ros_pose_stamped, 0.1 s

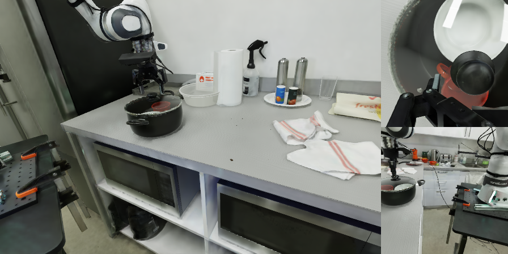R 598 79 157, 1 -1 -100, -63 78 -1, 81. Camera 265 -669 390, 50 74 -45, 80 -60 -8
pose: {position: {x: 0.5976, y: 0.0791, z: 0.1571}, orientation: {x: -0.331, y: 0.943, z: -0.004, w: 0.003}}
gripper: {position: 0.0813}

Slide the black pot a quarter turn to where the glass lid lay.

pose: {position: {x: 0.5956, y: 0.0796, z: 0.1521}, orientation: {x: -0.331, y: 0.944, z: 0.001, w: 0.000}}
gripper: {position: 0.0806}
